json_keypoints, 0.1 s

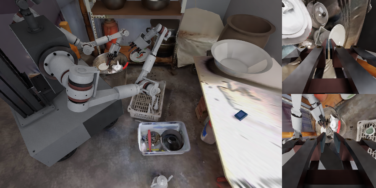R 508 -43 487, -17 64 -75, 43 -64 -64, 22. L 424 213 256, -66 -1 -75, -75 -1 66, 3. Camera -87 -827 1166, 42 48 -77, 75 -66 0
{"right": {"points": [528.5, -119.5, 577.2, 499.2, -29.5, 500.5, 517.1, -56.1, 473.9]}, "left": {"points": [503.0, 214.8, 347.0, 415.5, 213.2, 264.2, 433.2, 213.4, 248.8]}}

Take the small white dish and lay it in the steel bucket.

{"right": {"points": [526.7, -116.2, 576.3, 496.8, -25.9, 500.1, 515.3, -53.2, 472.6]}, "left": {"points": [497.5, 218.9, 339.9, 410.2, 218.0, 256.9, 425.1, 218.1, 243.6]}}
